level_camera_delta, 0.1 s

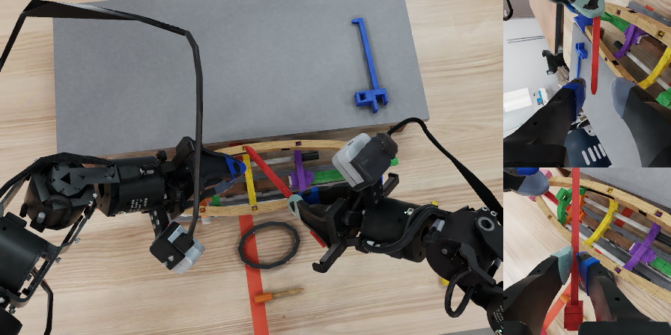R 54 674 141, -76 55 34, 60 43 67, 5. L -19 648 169, 85 48 23, -44 88 -20, 22. Camera 824, 0 97 26, 100 0 0

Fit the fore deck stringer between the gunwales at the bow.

R500500500500500500495 L503500502502503501499
